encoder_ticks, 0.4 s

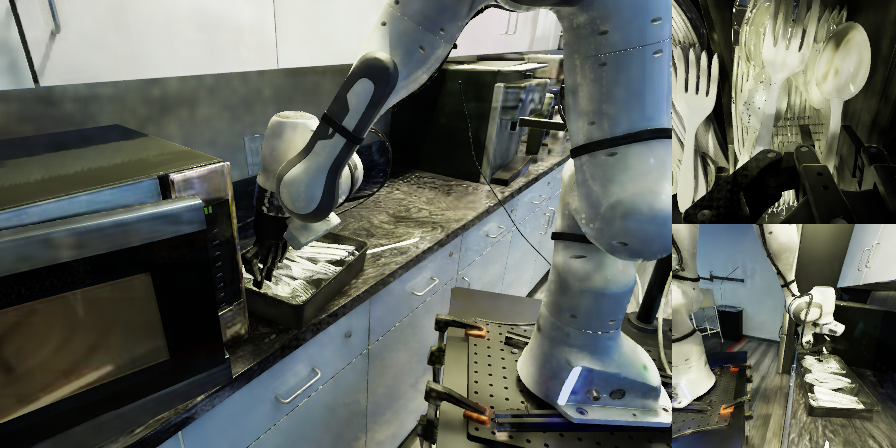R joints -1 13 -1 -137 5 165 7, 569 -16 70, 25 2 -97, 23 97 8, 25. Camera 224 615 513, 26 -87 -41, -96 -28 -1
2040,2200,2036,492,2101,3924,2122,25

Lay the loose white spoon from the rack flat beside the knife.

2040,2200,2036,492,2101,3924,2122,0
